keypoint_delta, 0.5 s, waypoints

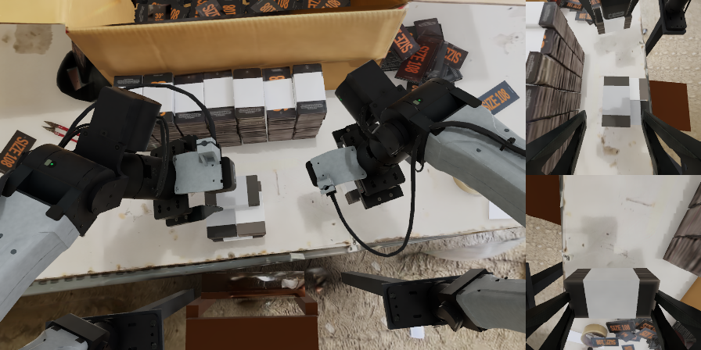R 163 608 142, -8 100 -6, -34 3 94, 89. L -80 546 109, 60 80 8, 13 1 -99, 74. Camera 707, 0 97 22, 100 0 0

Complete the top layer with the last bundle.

R443428467436502528574498503 L427452486481515498470516506
